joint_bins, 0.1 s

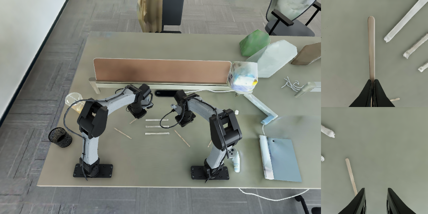R joints 26 100 67 -58 0 -10, 267 -179 65, -3 -1 -100, 59 -81 -1, 27. L joints -35 116 88 -63 0 12, 309 94 68, 0 1 -100, -74 -67 -1, 4. Camera -180 -26 992, 52 -1 -86, 1 -100 2

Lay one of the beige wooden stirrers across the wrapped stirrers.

111 128 127 128 128 142 73 121 132 134 127 128 103 0
